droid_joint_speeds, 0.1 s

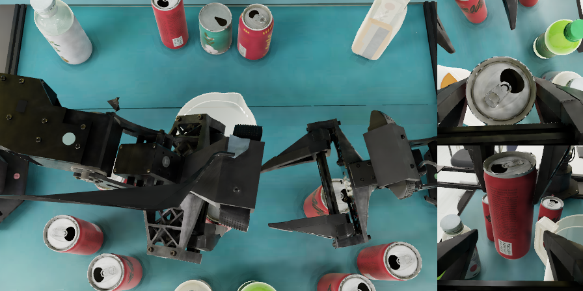R joints 11 -21 49 0 -16 0, -74 -55 271, -16 96 -20, 99 17 1, 64. L joints -10 0 -2 0 59 0, -85 2 291, -10 -53 -84, -98 17 1, 54. Camera -165 6 807, 28 1 -96, 0 -100 -1

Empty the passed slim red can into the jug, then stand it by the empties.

[0.00, 0.00, 0.00, 0.00, 0.00, 0.00, 0.00, 0.00, 0.02, 0.00, 0.00, -0.01, 0.00, 0.34]
